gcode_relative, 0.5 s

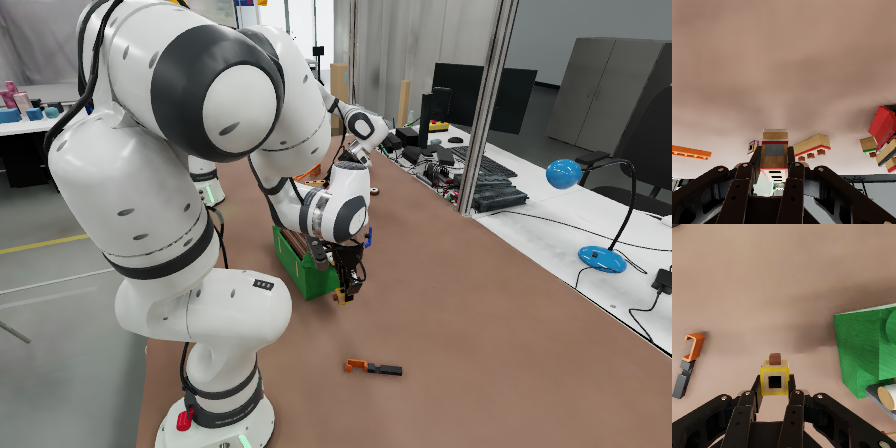R 309 -347 103, 0 1 -100, 3 100 1, 32. L 487 323 89, -70 12 -70, -17 -98 0, 32. Camera 53 -936 716, 30 79 -53, 93 -36 0

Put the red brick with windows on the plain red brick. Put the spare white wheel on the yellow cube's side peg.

T1 G91 G1 X1.8 Y-0.3 Z0.2 A-0.4 B0.0 C0.0 S0.4
T2 G91 G1 X0.8 Y-0.4 Z0.8 A0.2 B-0.3 C0.1 S0.0
